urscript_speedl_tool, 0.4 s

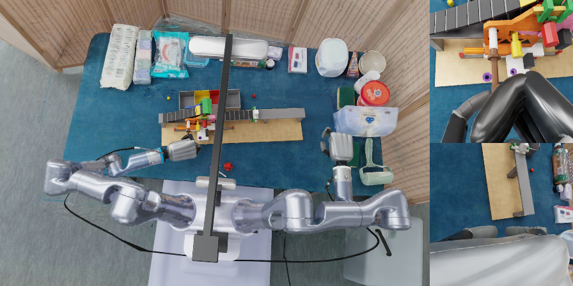R 413 1121 351, -42 79 44, 10 -44 89, 12, tips -10 102 112, -23 122 132, -28 81 85, -45 82 78, -63 85 73. L -101 1188 355, 16 85 50, 99 -15 -5, 25, tips -5 92 120, 14 119 146, 16 84 79, 34 89 74, 51 87 66. Camera 1304, 0 96 29, 100 0 0

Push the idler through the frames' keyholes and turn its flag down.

speedl(in_tool([0.000, 0.000, 0.000, 0.00, 0.00, 0.00]), a=5) # right
rq_move(229) # right
set_thumb([0.000, 0.000, 0.000]) # right
set_index([0.000, 0.000, 0.000]) # right
set_middle([0.000, 0.000, 0.000]) # right
set_ring([0.000, 0.000, 0.000]) # right
set_little([0.000, 0.000, 0.000]) # right
speedl(in_tool([0.034, -0.004, 0.020, 0.00, 0.00, 0.00]), a=5) # left
rq_move(255) # left
set_thumb([0.000, 0.000, 0.000]) # left
set_index([0.000, 0.000, 0.000]) # left
set_middle([0.000, 0.000, 0.000]) # left
set_ring([0.000, 0.000, 0.000]) # left
set_little([0.000, 0.000, 0.000]) # left
